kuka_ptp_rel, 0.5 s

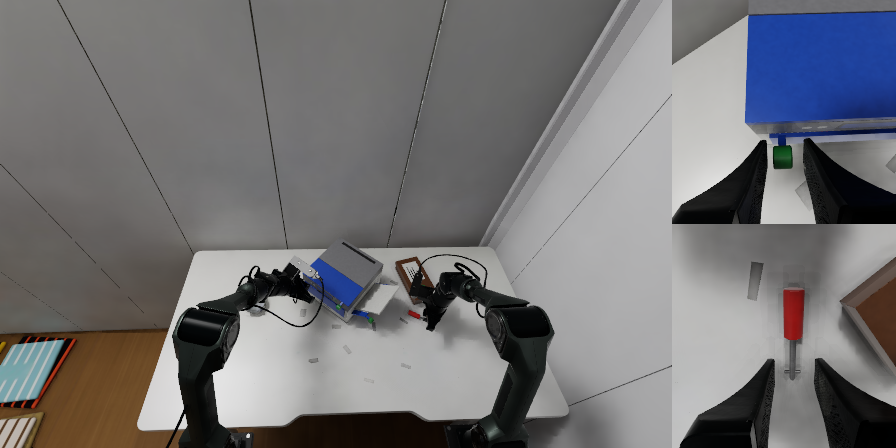R joints 3 116 -64 3 41 -64, 359 -273 41, 4 8 -100, 91 -42 1, 30. L joints -13 114 -64 -68 19 88, 444 133 103, 49 -43 -76, -65 -76 1, 26. Camera -84 59 985, 67 -3 -74, -3 -100 2

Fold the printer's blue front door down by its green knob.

R: GRIP(29.8)
L: PTP_REL {A1 0.02, A2 0.16, A3 -0.10, A4 -0.28, A5 0.10, A6 0.14}
L: GRIP(20.1)
